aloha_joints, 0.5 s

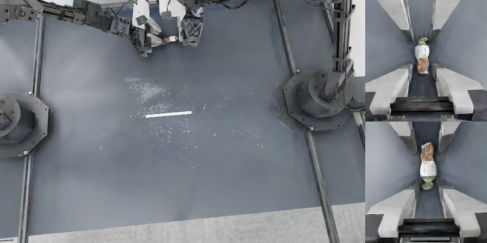R joints -42 30 10 25 34 -59, 279 -66 14, 0 39 -92, 100 0 0, 27. L joints 43 36 16 75 -33 -42, 278 2 12, 1 -83 -56, -100 0 -2, 28. Camera -277 -25 828, 29 -2 -96, -9 -100 -1
[0.753, 0.629, 0.285, 1.317, -0.581, -0.737, 0.44, -0.739, 0.517, 0.176, 0.436, 0.590, -1.026, 0.44]

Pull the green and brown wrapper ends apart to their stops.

[0.745, 0.627, 0.288, 1.300, -0.574, -0.731, 0.30, -0.731, 0.515, 0.178, 0.428, 0.589, -1.009, 0.31]
